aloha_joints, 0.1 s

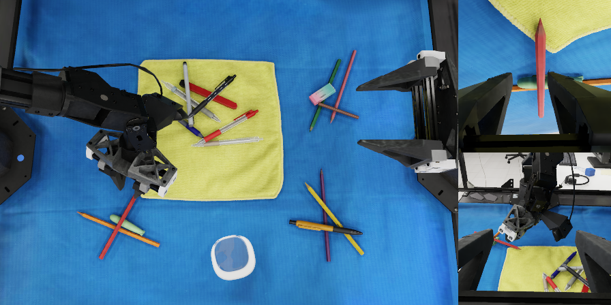R joints 1 -57 70 2 -13 -3, 2 -185 295, 1 100 0, 100 -1 2, 67. L joints 4 10 32 -25 63 -45, -59 175 45, -39 19 -90, -46 -89 1, 27. Camera -162 4 791, 22 -1 -98, 1 -100 2
[0.066, 0.178, 0.557, -0.432, 1.101, -0.781, 0.40, 0.009, -0.989, 1.216, 0.032, -0.230, -0.054, 1.00]

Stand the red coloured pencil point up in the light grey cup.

[0.068, 0.210, 0.535, -0.450, 1.116, -0.791, 0.39, 0.009, -0.989, 1.216, 0.032, -0.230, -0.054, 1.00]
